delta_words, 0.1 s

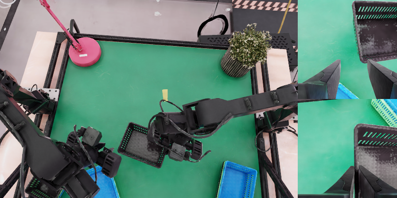R 61 731 76, -36 85 -39, -91 -23 34, 5. L -128 684 81, 42 84 34, 85 -24 -46, 31. Camera 878, 1 94 34, 100 -1 0

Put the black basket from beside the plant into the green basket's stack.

R right 0 tipaway 0 close 5 L right 11 up 6 away 7 ccw 4 open 1
